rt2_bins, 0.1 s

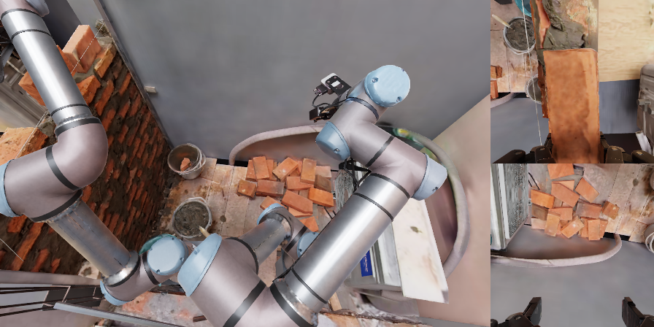R 372 -292 1044, 50 -1 -87, -1 100 -1, 88. L 576 658 1110, 25 -1 -97, 16 99 3, 48. Camera -108 -19 1615, 49 0 -87, -2 -100 -1

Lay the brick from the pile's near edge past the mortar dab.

0 128 128 128 128 128 128 0 128 128 123 128 128 128 233
